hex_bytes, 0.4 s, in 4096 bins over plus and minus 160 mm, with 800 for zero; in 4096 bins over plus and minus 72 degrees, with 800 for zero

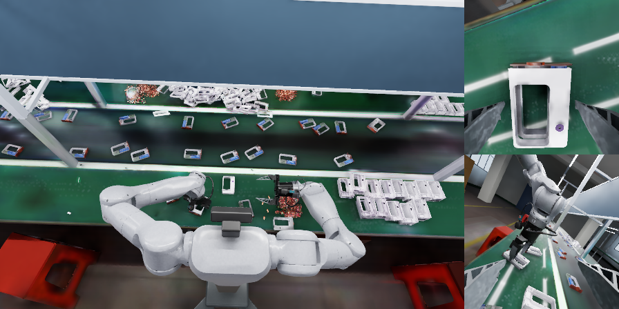R 149 1067 471, -100 0 3, 3 -50 87, 82. L -140 1232 459, 0 100 0, -94 0 35, 82. Camera 1258, 2 85 52, 100 -3 0

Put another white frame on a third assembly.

8008008008008008000058047FD5268028057FE000
